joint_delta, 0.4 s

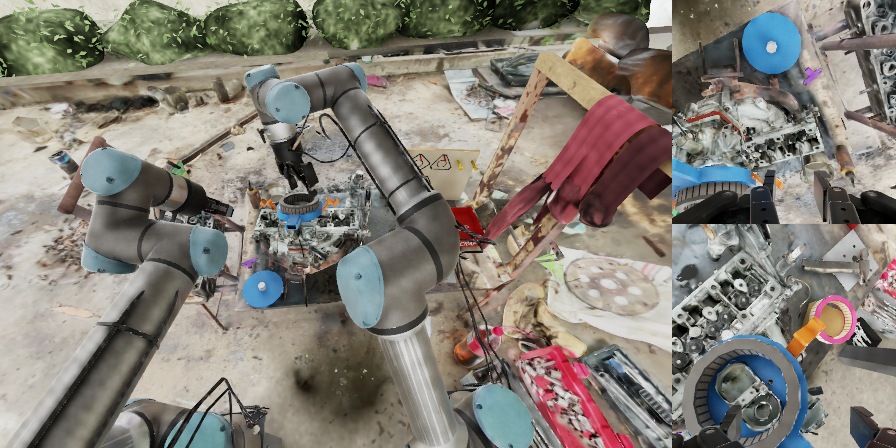R joints 115 -50 29 -53 -95 -103, 550 78 349, -23 -20 -95, -74 -60 30, 88. L joints 75 -111 113 -124 -96 8, 479 285 377, 48 -23 -85, 42 91 0, 35. Camera -43 26 924, 63 -4 -77, -8 -100 -2

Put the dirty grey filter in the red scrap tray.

R500499504498500500500 L500500500500500500499
